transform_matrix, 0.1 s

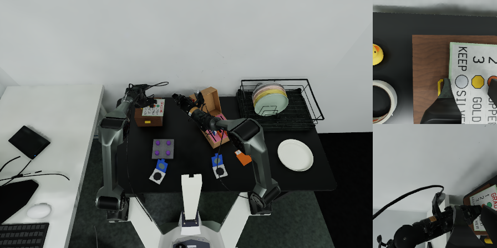R 480 41 252, 79 59 -17, 0 -27 -96, 25. L 539 209 113, 34 -10 -94, -6 -99 9, 51. Camera -167 10 1078, 51 -2 -86, -5 -100 -1
right matrix: 0.617 0.005 0.787 0.480 -0.756 -0.274 0.595 0.041 0.218 -0.962 -0.166 0.252; gripper: 0.025
left matrix: 0.940 -0.060 0.336 0.539 -0.026 -0.994 -0.104 0.209 0.340 0.089 -0.936 0.113; gripper: 0.051

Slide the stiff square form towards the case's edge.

right matrix: 0.617 0.004 0.787 0.480 -0.756 -0.274 0.595 0.041 0.218 -0.962 -0.166 0.252; gripper: 0.026
left matrix: 0.943 -0.066 0.326 0.539 -0.034 -0.994 -0.103 0.203 0.331 0.086 -0.940 0.113; gripper: 0.050
